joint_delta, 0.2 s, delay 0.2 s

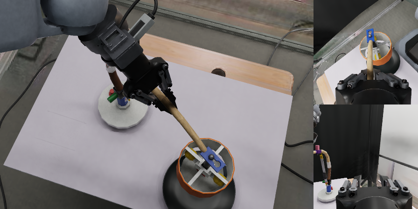R joints -34 35 12 76 49 -4 -70, 571 -251 379, 44 89 -12, 90 -44 7, 45. L joints 99 48 -59 -106 -57 -16 49, 402 80 373, -8 -55 -83, -81 53 -27, 15. Camera 156 30 983, 37 12 -92, 32 -95 0

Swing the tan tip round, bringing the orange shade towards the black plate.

R500500500500500500500501 L500500500499500500500530
